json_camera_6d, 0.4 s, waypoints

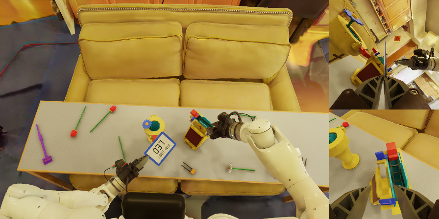R 214 87 1122, -49 -4 87, 78 -47 41, 33. L -75 220 1100, 75 -63 21, 31 6 -95, 2. Camera 1450, -1 -46 -89
{"right": {"position": [0.214, 0.087, 1.122], "rotation": [-0.396, -0.880, -0.262, 0.779, -0.474, 0.411], "gripper": 0.033}, "left": {"position": [-0.075, 0.220, 1.100], "rotation": [-0.584, -0.776, -0.240, 0.313, 0.058, -0.948], "gripper": 0.002}}

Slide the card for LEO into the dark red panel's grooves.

{"right": {"position": [0.202, 0.135, 1.078], "rotation": [0.165, -0.902, -0.399, 0.749, -0.148, 0.645], "gripper": 0.026}, "left": {"position": [0.007, 0.209, 1.103], "rotation": [-0.825, -0.552, 0.121, -0.051, -0.141, -0.989], "gripper": 0.000}}
